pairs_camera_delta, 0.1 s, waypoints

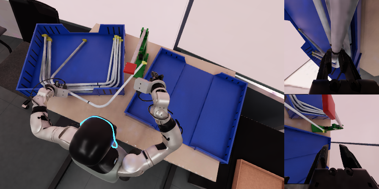R 46 -83 714, -15 -59 79, 21 -80 -56, 29. L -505 -52 977, -1 -29 96, -32 91 27, 13. Camera 964, 4 -40 -92

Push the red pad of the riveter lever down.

R: position x=-1 y=+0 z=+0 rotation rx=+0.0 ry=+0.0 rz=-0.1 grip=+1 | L: position x=-2 y=-1 z=-8 rotation rx=+0.1 ry=+0.4 rz=-1.1 grip=-13
